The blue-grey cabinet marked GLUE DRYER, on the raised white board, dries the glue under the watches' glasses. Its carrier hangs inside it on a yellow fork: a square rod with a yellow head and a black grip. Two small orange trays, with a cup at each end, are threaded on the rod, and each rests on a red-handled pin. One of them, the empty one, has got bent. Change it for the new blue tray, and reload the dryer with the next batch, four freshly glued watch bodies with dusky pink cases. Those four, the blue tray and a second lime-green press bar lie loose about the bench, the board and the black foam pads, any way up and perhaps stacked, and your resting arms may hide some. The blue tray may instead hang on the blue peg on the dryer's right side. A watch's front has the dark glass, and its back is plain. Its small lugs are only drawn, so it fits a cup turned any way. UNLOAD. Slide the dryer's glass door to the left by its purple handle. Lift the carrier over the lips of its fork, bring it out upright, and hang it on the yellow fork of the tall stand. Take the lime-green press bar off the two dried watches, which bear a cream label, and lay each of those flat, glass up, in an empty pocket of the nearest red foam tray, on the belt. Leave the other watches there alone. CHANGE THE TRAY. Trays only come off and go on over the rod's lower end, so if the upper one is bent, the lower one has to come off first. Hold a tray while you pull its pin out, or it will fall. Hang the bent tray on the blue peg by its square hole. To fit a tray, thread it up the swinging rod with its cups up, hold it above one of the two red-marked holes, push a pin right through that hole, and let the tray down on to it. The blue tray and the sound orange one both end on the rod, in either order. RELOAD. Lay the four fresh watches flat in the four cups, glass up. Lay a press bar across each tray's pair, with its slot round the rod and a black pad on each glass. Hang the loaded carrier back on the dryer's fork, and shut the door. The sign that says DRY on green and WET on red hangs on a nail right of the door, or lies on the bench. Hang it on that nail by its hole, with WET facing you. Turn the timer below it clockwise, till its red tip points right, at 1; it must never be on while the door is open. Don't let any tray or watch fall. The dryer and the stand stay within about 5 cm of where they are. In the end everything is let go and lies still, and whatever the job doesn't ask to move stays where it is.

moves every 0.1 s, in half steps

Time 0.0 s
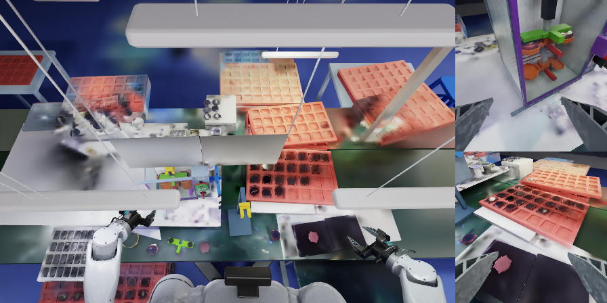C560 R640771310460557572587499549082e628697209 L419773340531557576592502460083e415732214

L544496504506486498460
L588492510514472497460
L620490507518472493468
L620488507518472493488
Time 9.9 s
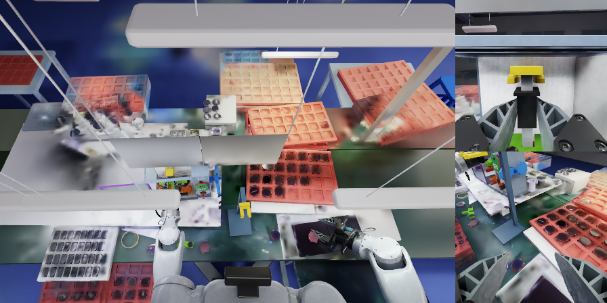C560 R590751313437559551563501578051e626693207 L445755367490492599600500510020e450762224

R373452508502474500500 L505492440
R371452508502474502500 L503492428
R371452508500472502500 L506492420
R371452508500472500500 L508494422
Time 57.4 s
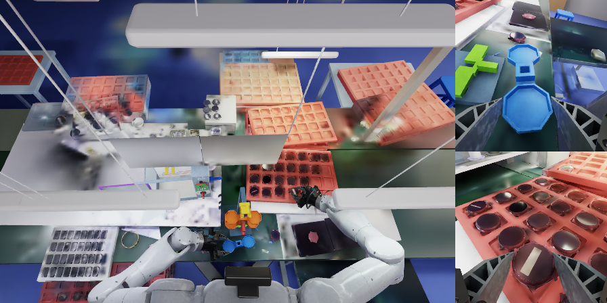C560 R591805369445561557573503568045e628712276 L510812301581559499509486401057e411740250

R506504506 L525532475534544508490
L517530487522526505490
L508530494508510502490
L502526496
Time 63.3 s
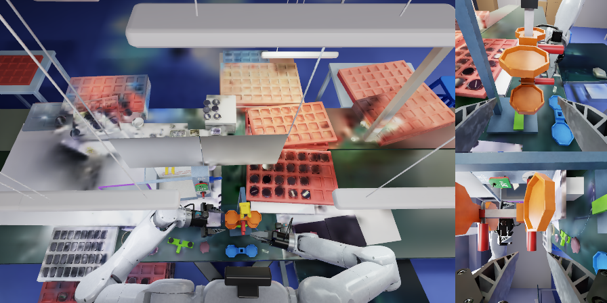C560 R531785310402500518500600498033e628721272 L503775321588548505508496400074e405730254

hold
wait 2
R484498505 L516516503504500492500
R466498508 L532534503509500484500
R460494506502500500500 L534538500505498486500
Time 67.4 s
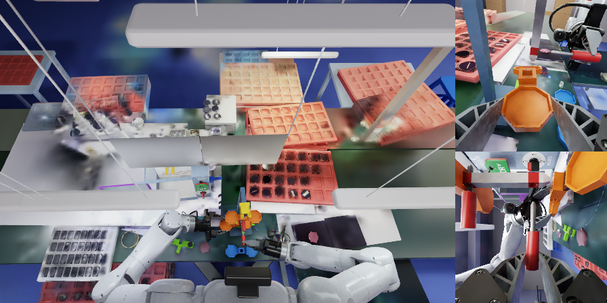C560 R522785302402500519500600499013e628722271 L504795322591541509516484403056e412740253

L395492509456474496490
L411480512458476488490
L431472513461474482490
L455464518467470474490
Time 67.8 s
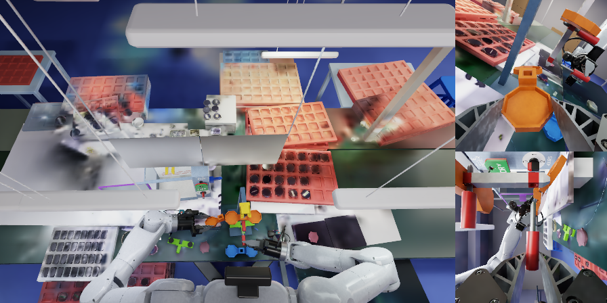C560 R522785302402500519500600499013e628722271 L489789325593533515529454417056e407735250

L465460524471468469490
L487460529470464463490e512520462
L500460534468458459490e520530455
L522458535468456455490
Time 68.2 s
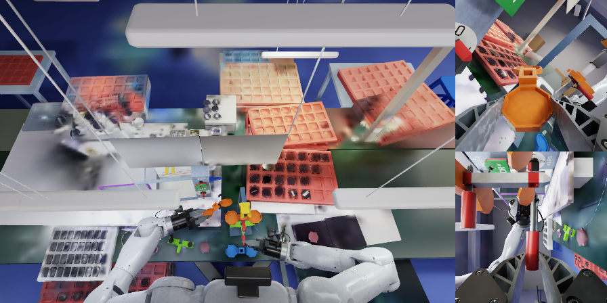C560 R522785302402500519500600499013e628722271 L487780333592511537533427440056e410738242

L534458536468458453490
L552458542466458452490
L560462549464458452490
L562460547468460455490
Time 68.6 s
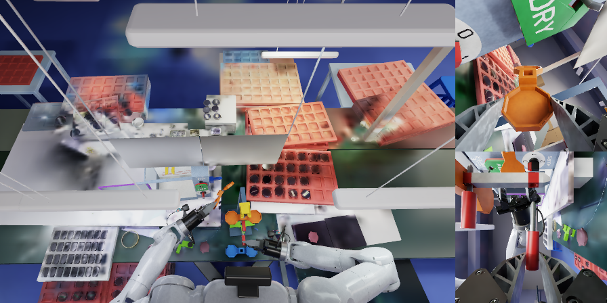C560 R522785302402500519500600499013e628722271 L496772344576496565520406471056e420749234

L558462547470462457490
L550466538476470463490
L541474530479476471490
L523476529483480475490
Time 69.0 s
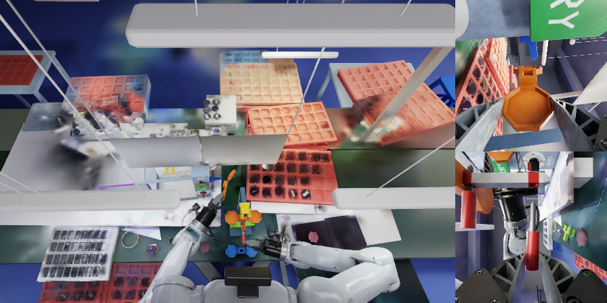C560 R522785302402500519500600499013e628722271 L505767352558493581500400491056e435758230

L513474529485482477490e556526491
L505478528487484481490e550522494
L501476526489484481490
L499486516494492490490
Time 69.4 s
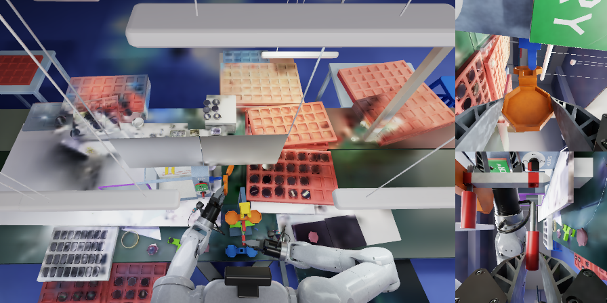C560 R522785302402500519500600499013e628722271 L506764357548495587488401500056e443762229

L500490504
hold
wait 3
L494498500502496502490
L490498502502494502490
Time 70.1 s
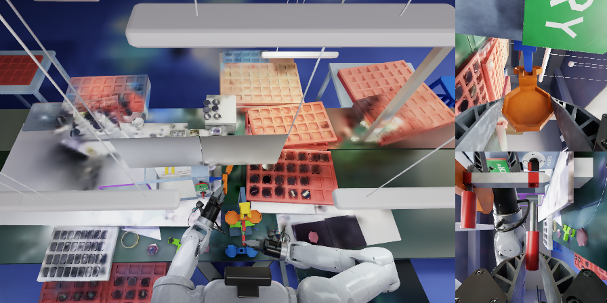C560 R522785302402500519500600499013e628722271 L505763358547494588488401500056e444762228

L490500500502494500490
L490500500502494500490
L490502498500492500490
L488502497500492500490
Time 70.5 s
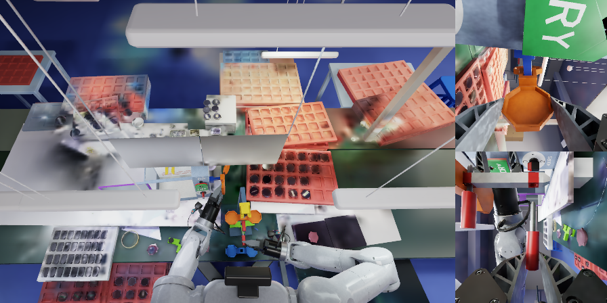C560 R522785302402500519500600499013e628722271 L503764357542493590489401498056e445762227

L488502497500492500490
L488502499500492500490
L488500497500492500490
L492500498
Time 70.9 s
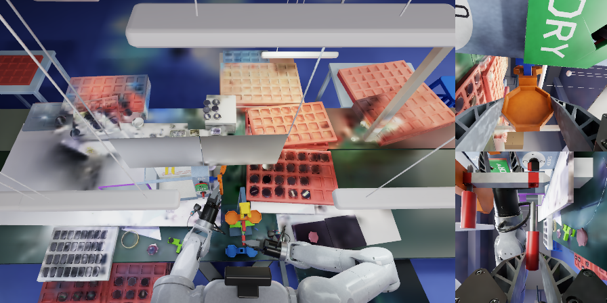C560 R522785302402500519500600499013e628722271 L500764357538494592489401498056e446762225

L494500498
L490500500500496500490
L488500499
L490500498
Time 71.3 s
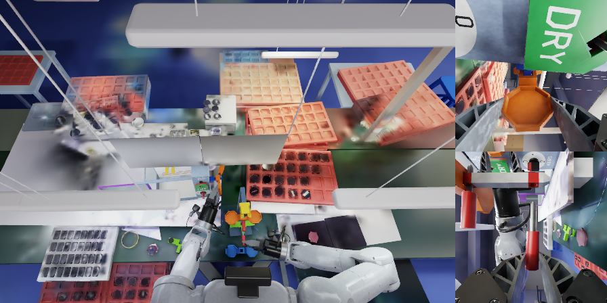C560 R522785302402500519500600499013e628722271 L498764357536494593489401497056e446761224

L492500498
L496502498
hold
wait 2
L496502500
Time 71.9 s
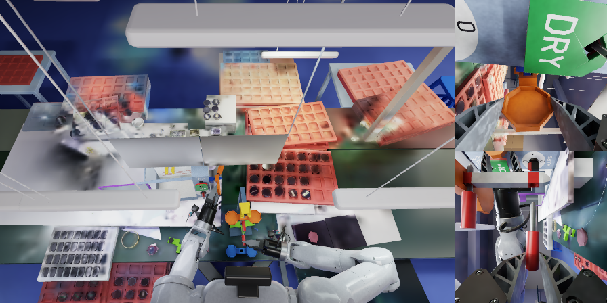C560 R522785302402500519500600499013e628722271 L498764357536493593489401497056e446761224

L492502500
L494502500
L496502500
L498500500500498500514
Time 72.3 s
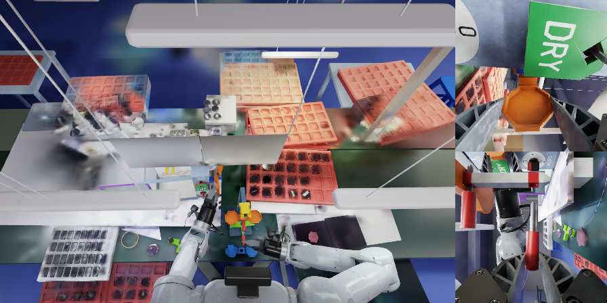C560 R522785302402500519500600499013e628722271 L497764357535493593489401497056e446761224

L498500500500498500512
L500500500500500500509
hold
L491502478
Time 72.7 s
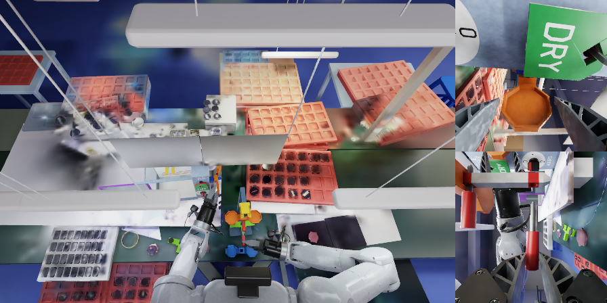C560 R522785302402500519500600499013e628722271 L497764357535493593489401497066e446761224

L482504455
L482510449500502502508
L486512453502504504508
L496520452513516519500
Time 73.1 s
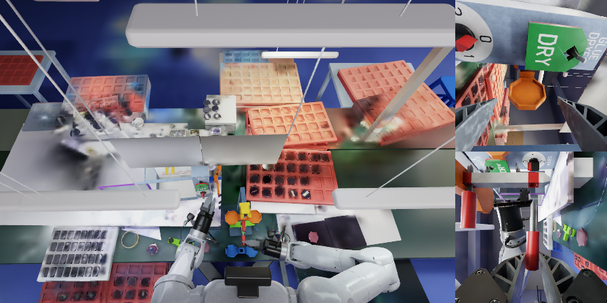C560 R522785302402500519500600499013e628722271 L494765346539491592492401493073e441755216

L506532448523526531500
L505550442530534541500
L507554432536540548500
L505556434534538548500
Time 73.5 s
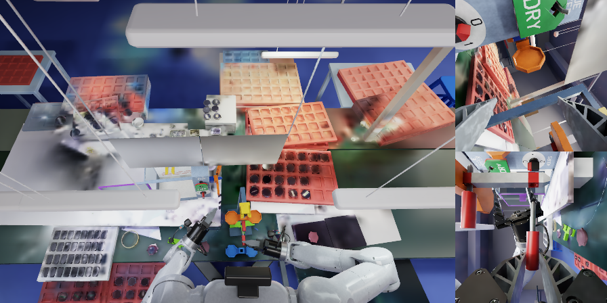C560 R522785302402500519500600499013e628722271 L496772333564485575516407467073e429750219

L507550436534538546500
L509550436536538546500
L507552438536538548500
L507552442534538546500
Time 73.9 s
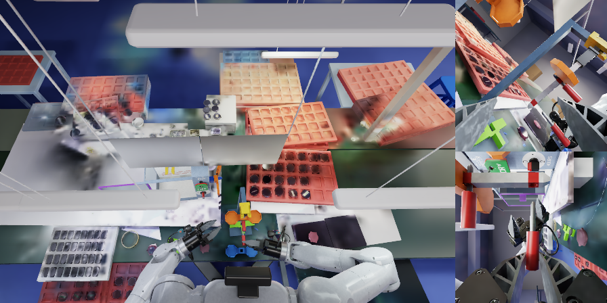C560 R522785302402500519500600499013e628722271 L498783319586494550531428437073e420745225

L506550448534538544500
L508552452534536542500e483492529
L510554454534536542500e487494525
L512556460534536542500
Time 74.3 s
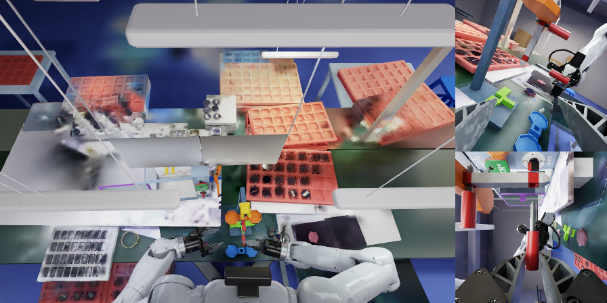C560 R522785302402500519500600499013e628722271 L501795308596514525528458414073e415743231

L512558462536538544500
L514564465538540544500
L518568465540540544500
L517558473534534538500
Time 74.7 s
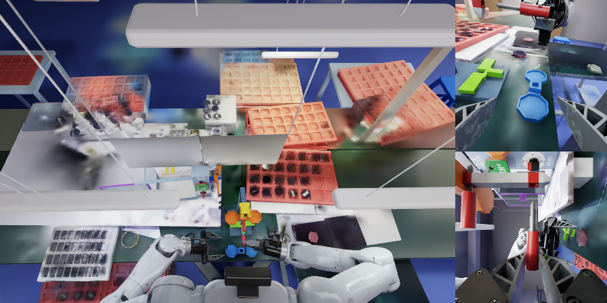C560 R522785302402500519500600499013e628722271 L503808300592539507512488402073e414742237

L515544479527528529500
L508522492513514515500
L504500500
hold
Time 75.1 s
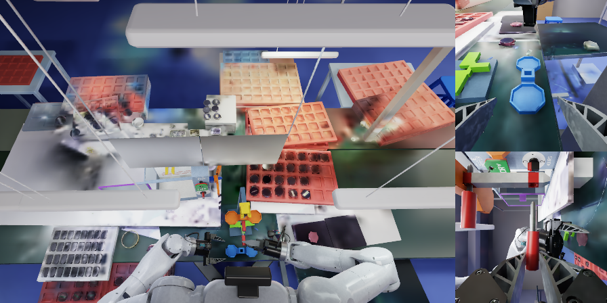C560 R522785302402500519500600499013e628722271 L505813298587550501501500400073e414743239

hold
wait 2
L516514503
L530530503
L534532500500498502500
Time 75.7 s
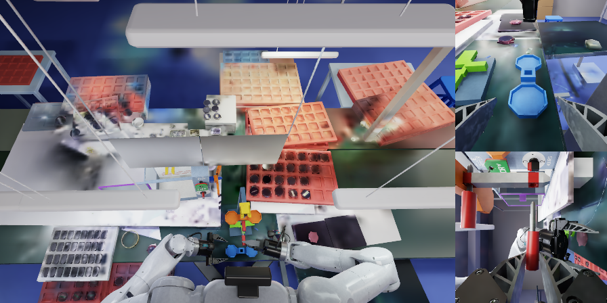C560 R522785302402500519500600499013e628722271 L508817298586550501501500400073e416746240

L530526501
L524520501
L520518501
L514512501
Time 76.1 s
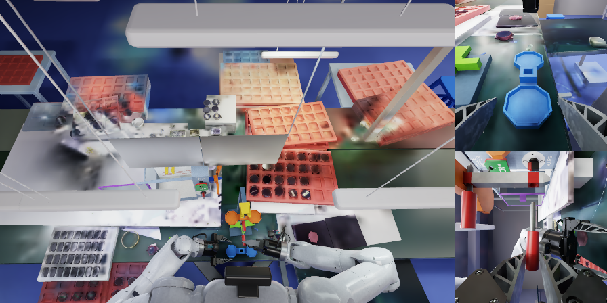C560 R522785302402500519500600499013e628722271 L512821298586551501501500400073e420749240

L508506500
L504504502500500500460
L502504500500500500460
L502502500500500500460
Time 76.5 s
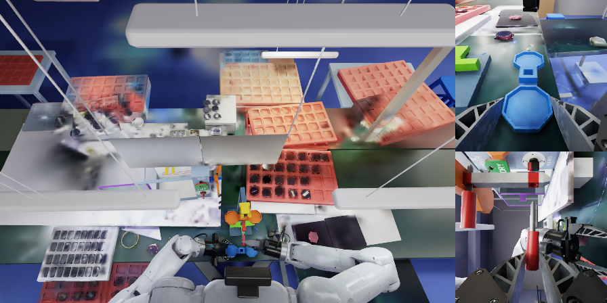C560 R522785302402500519500600499013e628722271 L513821298586551501501500400056e420750241

L500502500500500500460
L500502500500500500460
L500502500500500500460
L498472500
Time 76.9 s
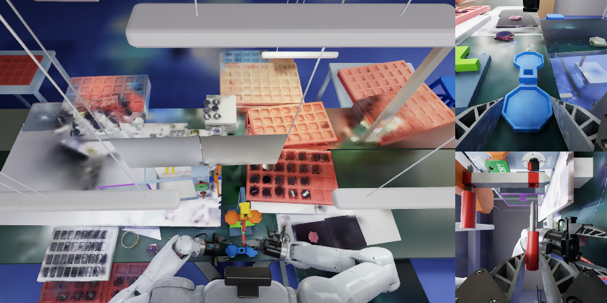C560 R522785302402500519500600499013e628722271 L513821298586551501502500400056e420749241

L496440498
L475418511502496502490
L455418522504492506490
L474432551504492504490
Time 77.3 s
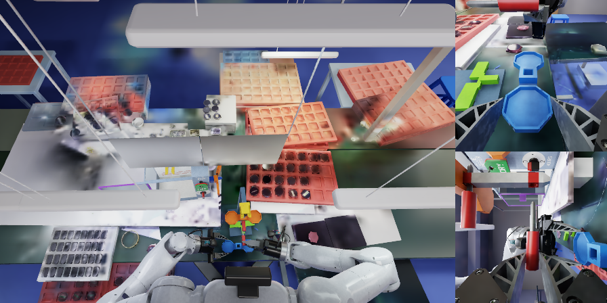C560 R522785302402500519500600499013e628722271 L508806302585553505506500400056e414743240

L503442572502494502490
L518448587502496496490
L522452589502498492490
L515468571
